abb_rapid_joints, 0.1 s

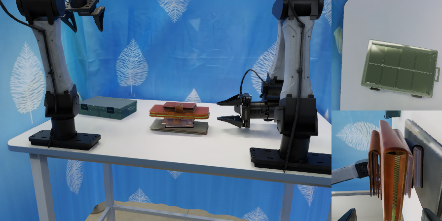R joints 3 110 34 -14 -86 -1, 217 -131 65, -5 100 -7, 1 -6 -100, 49. L joints 13 76 99 -83 7 10, 273 354 327, 52 0 -86, 2 -100 1, 98. Camera -656 -136 320, 94 21 -28, 22 -98 0
T_ROB_R: MoveAbsJ [3.0,110.3,33.7,-14.4,-86.3,-1.1], vmax, fine, tool0;
T_ROB_R: g_MoveTo 48.7;
T_ROB_L: MoveAbsJ [13.3,75.6,99.2,-83.3,7.0,10.4], vmax, fine, tool0;
T_ROB_L: g_MoveTo 98.2;

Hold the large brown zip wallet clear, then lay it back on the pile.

T_ROB_R: MoveAbsJ [6.7,111.4,36.0,-13.5,-85.8,1.4], vmax, fine, tool0;
T_ROB_R: g_MoveTo 48.0;
